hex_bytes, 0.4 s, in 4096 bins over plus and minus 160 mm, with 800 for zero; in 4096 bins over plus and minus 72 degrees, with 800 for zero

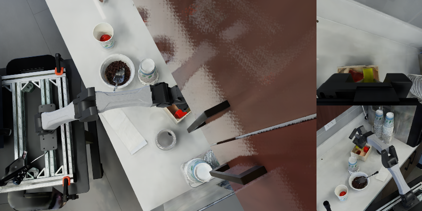R 128 1180 236, 57 80 21, 59 -22 -78, 30. Camera 1246, 1 98 19, 100 -1 0

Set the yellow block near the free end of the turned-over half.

88C7FC57E8017FC801AC4
